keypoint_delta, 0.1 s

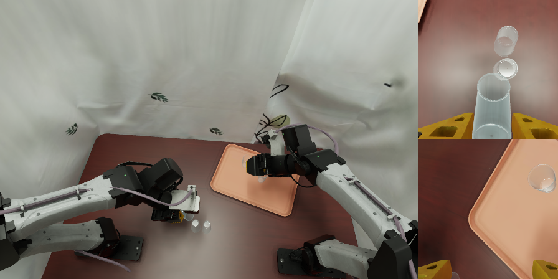R 162 716 372, -55 77 32, 83 49 24, 56. L -72 750 243, 47 88 -2, -7 2 -100, 25. Camera 871, 1 83 55, 100 -2 0

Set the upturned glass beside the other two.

R496503506549544513556503513 L522501494452520512450519503
